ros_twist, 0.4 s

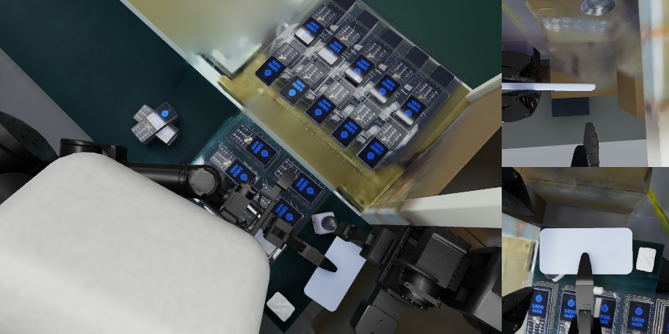R 299 -235 242, 0 0 -100, -18 98 0, 92. L 232 -232 181, 17 -98 -1, -6 -2 100, 8. Camera 183 -34 891, 13 12 -99, 69 -73 0

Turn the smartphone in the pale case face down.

right_twist: {linear: {x: 0.000, y: 0.000, z: 0.000}, angular: {x: 0.00, y: 0.00, z: 0.00}}
right_gripper: {position: 0.092}
left_twist: {linear: {x: -0.001, y: 0.000, z: -0.002}, angular: {x: -0.01, y: 0.02, z: -0.01}}
left_gripper: {position: 0.000}
